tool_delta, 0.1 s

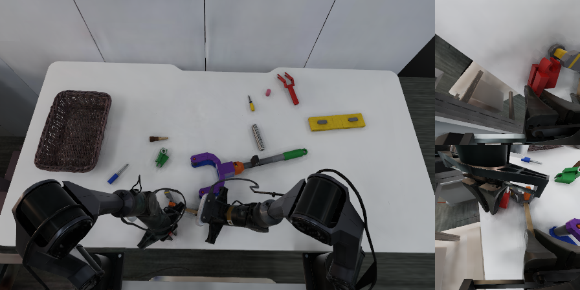R -29 878 164, -69 71 17, 25 1 97, 9. L -117 880 102, 21 96 -20, 68 1 73, 10. Camera 903, 2 91 41, 100 -3 0

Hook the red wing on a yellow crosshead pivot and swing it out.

R500500500500500500491 L495506501499500506490
